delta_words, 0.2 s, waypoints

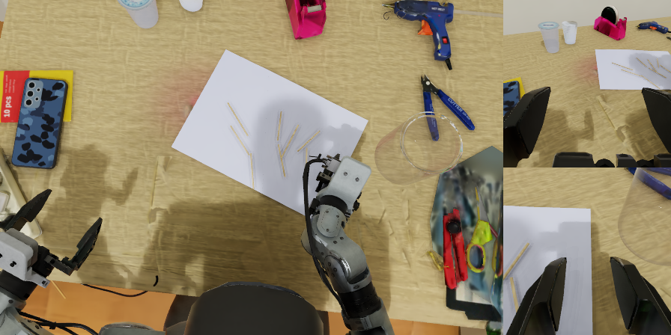R 194 804 135, 38 54 75, 89 0 -46, 36. L -244 661 41, 48 26 84, 87 -3 -49, 82. Camera 844, 2 99 16, 100 -2 0

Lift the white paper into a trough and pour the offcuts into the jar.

R right 0 open 1 L right 2 away 6 tipaway 0
